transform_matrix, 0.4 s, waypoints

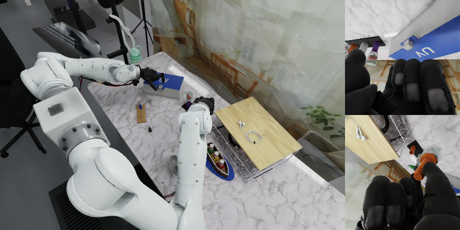R 459 -92 287, 2 37 -93, -94 -30 -14, 15, tips 6 -128 191, 20 -143 182, 11 -119 114, 15 -111 103, 21 -115 96. L 475 278 165, 16 -48 -86, 95 32 -1, 60, tips -48 119 204, -38 187 204, -11 118 119, -7 114 105, 2 117 92. Camera 42 -428 964, 37 47 -80, 79 -61 0
right matrix: 0.328 -0.945 0.018 0.459 -0.881 -0.298 0.366 -0.092 -0.340 -0.136 -0.930 0.287; gripper: 0.015; thumb: 0.006 -0.128 0.191; index: 0.020 -0.143 0.182; middle: 0.011 -0.119 0.114; ring: 0.015 -0.111 0.103; little: 0.021 -0.115 0.096
left matrix: -0.279 0.947 0.157 0.475 0.815 0.320 -0.484 0.278 -0.509 -0.007 -0.861 0.165; gripper: 0.060; thumb: -0.048 0.119 0.204; index: -0.038 0.187 0.204; middle: -0.011 0.118 0.119; ring: -0.007 0.114 0.105; little: 0.002 0.117 0.092

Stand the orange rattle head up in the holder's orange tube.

right matrix: 0.326 -0.945 0.015 0.448 -0.657 -0.215 0.723 -0.065 -0.680 -0.245 -0.691 0.266; gripper: 0.000; index: 0.020 -0.144 0.183
left matrix: 0.003 0.988 0.155 0.453 0.648 0.116 -0.753 0.220 -0.762 0.103 -0.640 0.198; gripper: 0.062; thumb: -0.047 0.120 0.204; index: -0.037 0.186 0.204
